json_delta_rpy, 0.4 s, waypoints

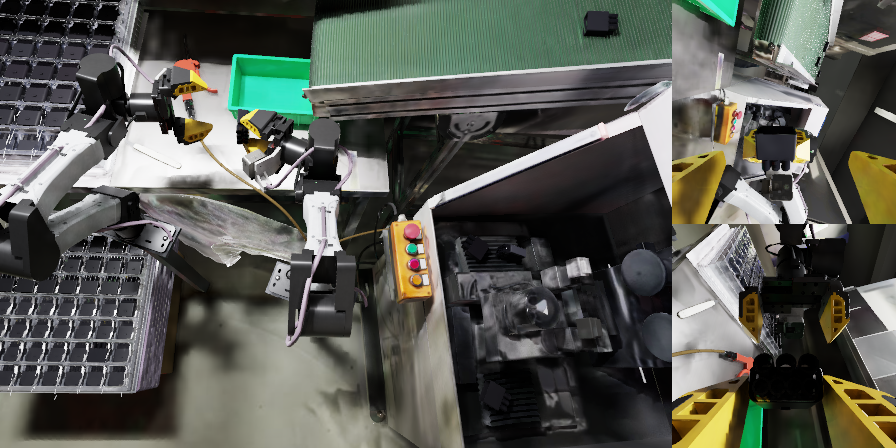R 222 0 236, 11 99 -6, 28 3 96, 50. L 239 101 241, 44 -89 -10, 30 4 95, 93. Camera -161 -247 956, 34 2 -94, 32 -94 10

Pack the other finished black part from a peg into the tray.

{"right": {"position": {"x": 1.0, "y": 0.0, "z": 3.0}, "rotation": {"roll": 0.2, "pitch": -0.6, "yaw": 0.1}, "grip": 0.08}, "left": {"position": {"x": -15.3, "y": -18.3, "z": -3.1}, "rotation": {"roll": -0.8, "pitch": -2.3, "yaw": -6.9}}}
